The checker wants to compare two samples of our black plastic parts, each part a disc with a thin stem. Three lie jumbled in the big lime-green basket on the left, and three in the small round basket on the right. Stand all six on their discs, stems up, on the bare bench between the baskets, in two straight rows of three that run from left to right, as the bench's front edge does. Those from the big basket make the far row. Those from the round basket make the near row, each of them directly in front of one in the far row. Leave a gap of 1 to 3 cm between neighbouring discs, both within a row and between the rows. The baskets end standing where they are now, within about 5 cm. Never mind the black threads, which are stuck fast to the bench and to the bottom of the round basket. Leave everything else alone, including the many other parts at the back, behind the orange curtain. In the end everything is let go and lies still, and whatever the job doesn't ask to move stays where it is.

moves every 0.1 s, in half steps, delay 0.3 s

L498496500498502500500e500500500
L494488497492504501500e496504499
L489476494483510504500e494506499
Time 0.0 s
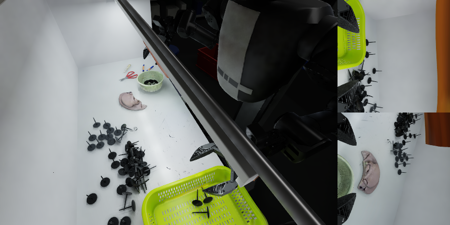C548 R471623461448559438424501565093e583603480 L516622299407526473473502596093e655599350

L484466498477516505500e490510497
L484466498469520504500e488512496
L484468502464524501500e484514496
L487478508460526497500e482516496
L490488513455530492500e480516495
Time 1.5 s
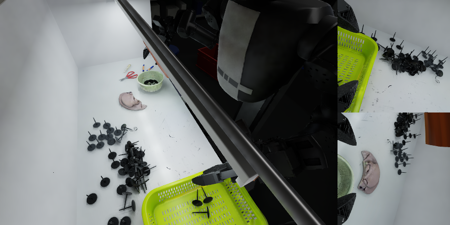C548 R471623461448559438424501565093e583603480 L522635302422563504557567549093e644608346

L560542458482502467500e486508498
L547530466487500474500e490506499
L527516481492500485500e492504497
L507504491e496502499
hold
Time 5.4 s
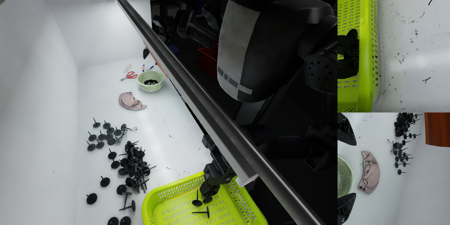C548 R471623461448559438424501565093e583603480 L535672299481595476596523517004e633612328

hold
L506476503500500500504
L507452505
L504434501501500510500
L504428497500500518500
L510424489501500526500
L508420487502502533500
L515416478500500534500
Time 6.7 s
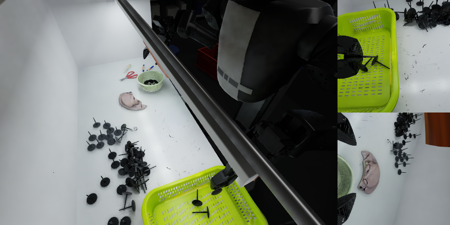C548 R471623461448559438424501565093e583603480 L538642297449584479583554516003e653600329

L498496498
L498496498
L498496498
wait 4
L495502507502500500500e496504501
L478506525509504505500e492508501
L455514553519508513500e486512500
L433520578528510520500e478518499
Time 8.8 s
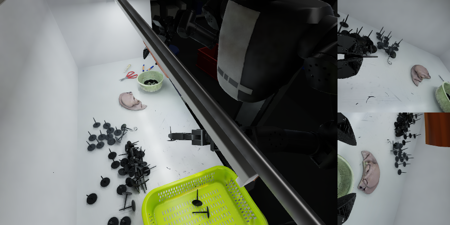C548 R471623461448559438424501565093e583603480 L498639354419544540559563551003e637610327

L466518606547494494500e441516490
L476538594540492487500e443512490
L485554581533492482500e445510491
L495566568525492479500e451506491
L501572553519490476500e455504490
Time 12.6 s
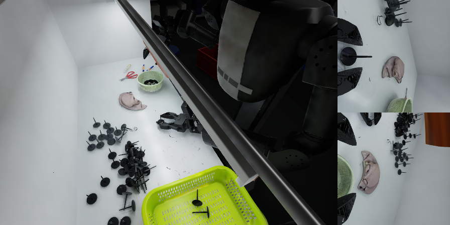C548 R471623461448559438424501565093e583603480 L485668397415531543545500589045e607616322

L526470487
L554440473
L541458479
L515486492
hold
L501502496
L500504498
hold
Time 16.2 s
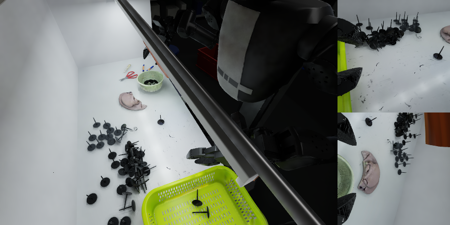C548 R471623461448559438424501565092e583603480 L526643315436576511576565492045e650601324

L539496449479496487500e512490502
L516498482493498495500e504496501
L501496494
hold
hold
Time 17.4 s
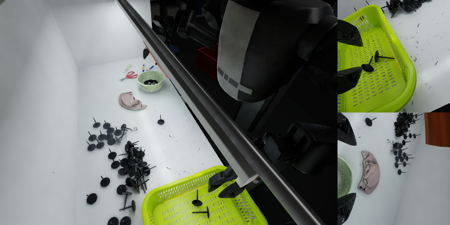C548 R471623461448559438424501565092e583603480 L538650295447583481584549477040e655598327

L477540507496502503488
L476538499496502503489
L478536499496502503493
L486524502
L488520502
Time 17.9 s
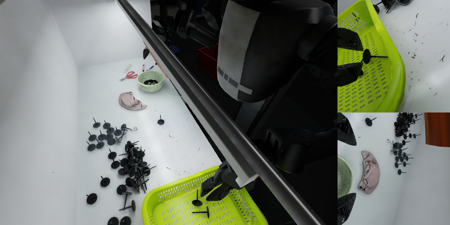C548 R471623461448559438424501565092e583603480 L531662295443578474581550470021e651602332

L486516498
L488516496e490504487
L488512498e492504485
L490512499
L490512499
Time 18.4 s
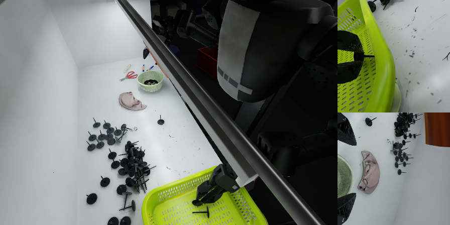C548 R471623461448559438424501565092e583603480 L528667294442577473581550469016e648605332

L490514497
L494508499
L496502501
L498502502
hold
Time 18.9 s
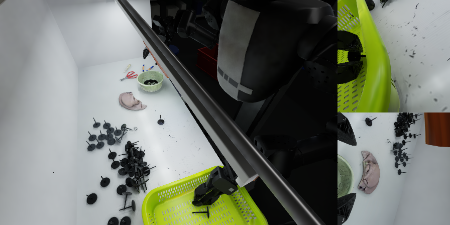C548 R471623461448559438424501565092e583603480 L525670294442577473581550469016e646606330

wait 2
L500502500498500500494
L500502500500500500494
L500502502500500500492
L500500502500500500493
L500500502500500500495
hold
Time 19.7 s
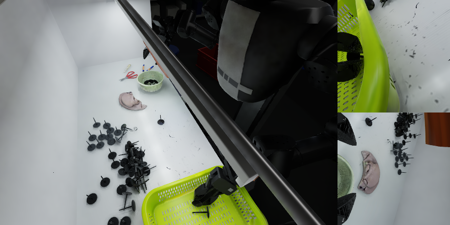C548 R471623461448559438424501565092e583603480 L525671294442576472581550468009e646606330

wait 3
L510476503500500500504
L521454507
L526438499501502506500
L527434493501506510500
L528426484500508516500
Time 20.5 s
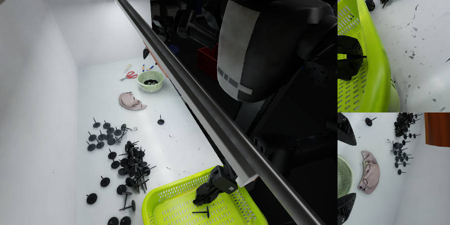C548 R471623461448559438424501565092e583603480 L526668294442577472581550469004e648604330

L527420479501510522500
L530414470501510524500
L533408466501510524500
L524446473498506514500
L512486485
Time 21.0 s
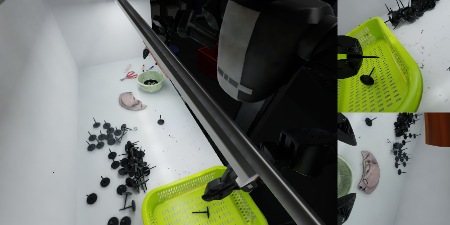C548 R471623461448559438424501565092e583603480 L532647292427565480568565465004e660593329

hold
hold
hold
L497500504502500500500e499500496
L486502516511500506500e494506497
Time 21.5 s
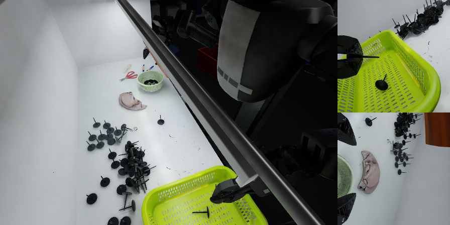C548 R471623461448559438424501565092e583603480 L535640289422560481562569464004e665586328

L471504535523500511500e488516498
L457506551532498516500e482524500
L445504565542496520500e476530499
L437502578550496521500e470536500
L430498586555496523500e466540500
L425498591561496524500e460542499
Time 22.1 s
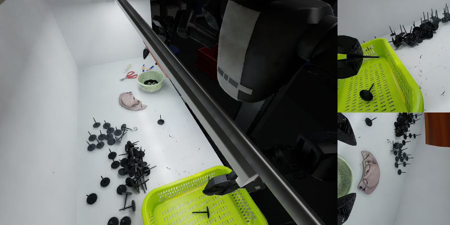C548 R471623461448559438424501565092e583603480 L527640299416555493555582482004e662590327

L425500593566496521500e456542498
L427500597568494517500e452542498
L428504599569494513500e450542497
L432512606570496507500e446540497
L438520605568498503500e442538496
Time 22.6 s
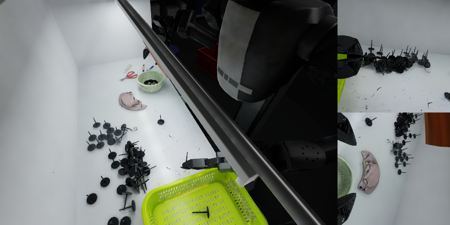C548 R471623461448559438424501565092e583603480 L511639319408536513539588528004e653599327

L445526608565498496500e442534496
L453538609560500490500e444530495
L463544614554502487500e444528495
L473552611549504482500e446524495
L484554609541506479500e450520493
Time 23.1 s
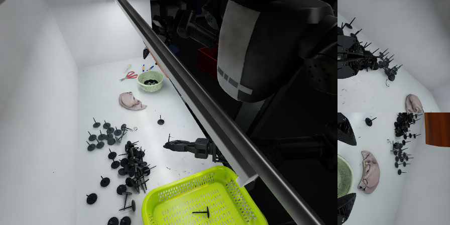C548 R471623461448559438424501565092e583603480 L494645347406521527534551579004e639609325

L491554600535506478500e454516494
L500552591529506480500e458512495
L506548577521504481500e464510495
L508540564514504484500e472508496
L508528547512504487500e478506497
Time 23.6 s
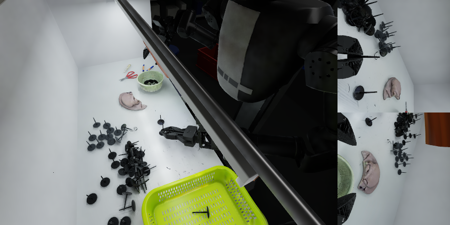C548 R471623461448559438424501565092e583603480 L491657370410525537541515590004e628613324

L505518527507504493500e486504498
L500506512e494502499
L497500504
L498498502
hold
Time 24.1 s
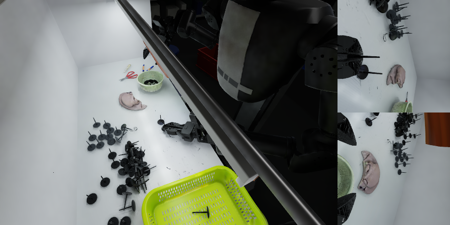C548 R471623461448559438424501565092e583603480 L493666382415531542545501589004e623614323

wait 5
L500506502
L500512502
L500516500
L498516500
L498516500
L500514500
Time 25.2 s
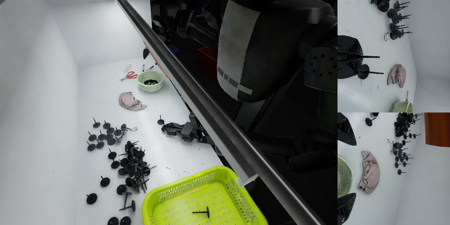C548 R471623461448559438424501565092e583603480 L492667382415530543545500589004e622615324

L500508500
hold
hold
hold
hold
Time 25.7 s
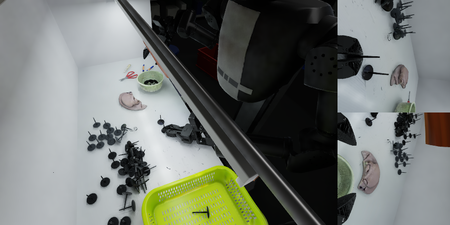C548 R471623461448559438424501565092e583603480 L492670382415531543545500589004e621615324

L500500500500500500540
L500500500500500500540
L500500500500500500534
L500500500500500500516
L500500500500500500506
hold
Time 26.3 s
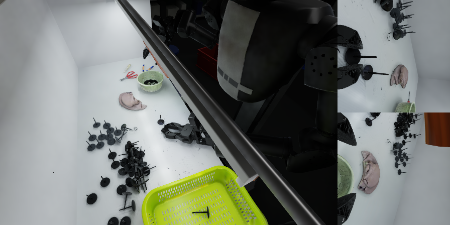C548 R471623461448559438424501565092e583603480 L492670382415531543545500589035e621615324

hold
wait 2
L506480497
L511458495
L513430492
L511412491
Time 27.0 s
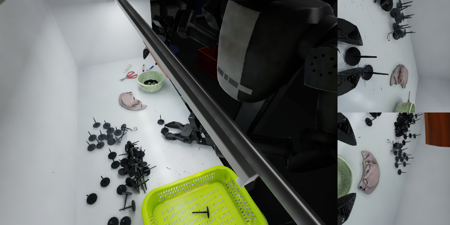C548 R471623461448559438424501565092e583603480 L492669382415531543545500589045e622615324

L505440495
L503478496
L504506497
L503504496
L503502496
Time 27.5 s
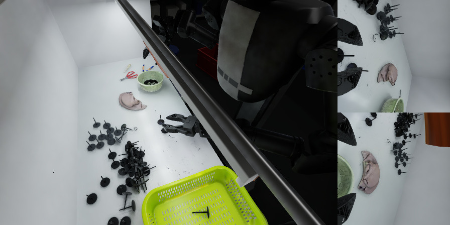C548 R471623461448559438424501565092e583603480 L494654381415530543545500589045e626613320

L503502496
L503502496
L503504496
L503504496
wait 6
L499496496e502500502
L492486483500498502500e509500507
L487470464499494506500e516500516
L483460443497492510500e525498523
L486456422495492509500e531496528
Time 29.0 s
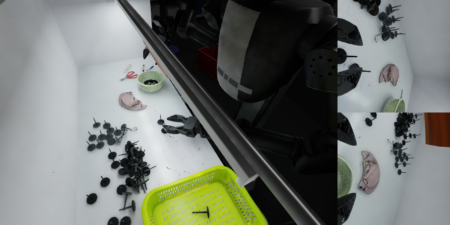C548 R471623461448559438424501565092e583603480 L494655380415531543545500589045e627612320

L492456396493488509500e538494533
L503460373487486506500e543490538
L521470359483486504500e549484541
L541478346478484499500e553480541
L564492339473482492500e557474544
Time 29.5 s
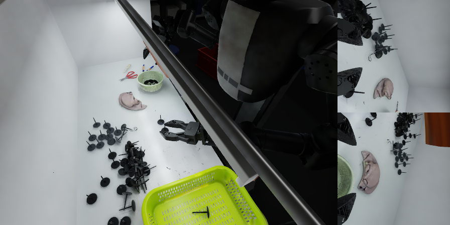C548 R471623461448559438424501565092e583603480 L492645359410527535538509592045e636610327

L584498338471482488500e557468544
L602506342470484482500e557464542
L616510352469486478500e553462541
L625510365469486474500e549460539
L626508384473488472500e544460534
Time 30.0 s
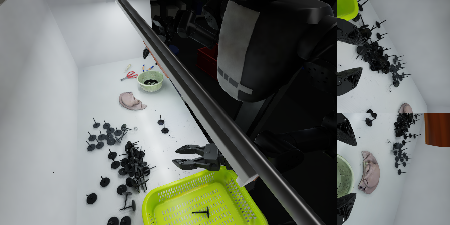C548 R471623461448559438424501565092e583603480 L507643324409538518530527592045e648605336

L618502403477490473500e537464529
L601500421479492475500e529468526
L578496444484494482500e522476519
L547496468491496489500e513484512
L520498488e505494507
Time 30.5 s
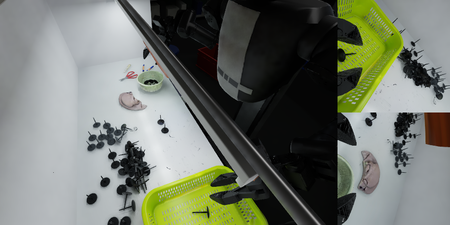C548 R471623461448559438424501565092e583603480 L540645293422562497531542585045e659595345

L504500499
hold
hold
hold
L487526494505494493511
